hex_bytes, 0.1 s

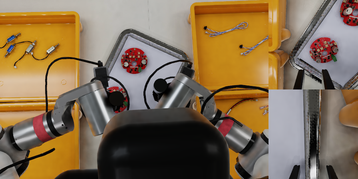R 125 1076 148, 6 99 12, 90 0 -43, 41. L -95 991 125, -6 94 33, 98 0 18, 28. Camera 1105, 0 99 16, 100 0 0

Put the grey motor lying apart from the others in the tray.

81B7F77678008008000288C571B8627A180991E4C5
